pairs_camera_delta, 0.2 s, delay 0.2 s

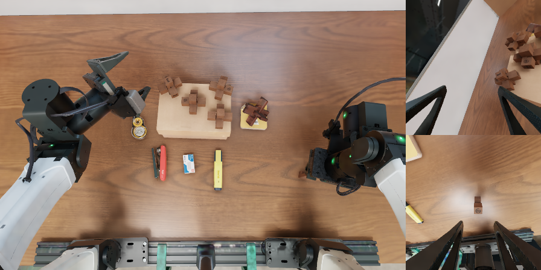R 287 93 590, 0 28 96, 97 24 -7, 52. L -151 -136 525, 64 -68 36, 35 67 65, 90. Camera 705, -1 -25 -97

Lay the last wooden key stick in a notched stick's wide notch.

R: position x=+0 y=-2 z=-2 rotation rx=+1.4 ry=+0.4 rz=-0.1 grip=+1 | L: position x=-34 y=-31 z=+20 rotation rx=-15.0 ry=+6.0 rz=-13.7 grip=+1
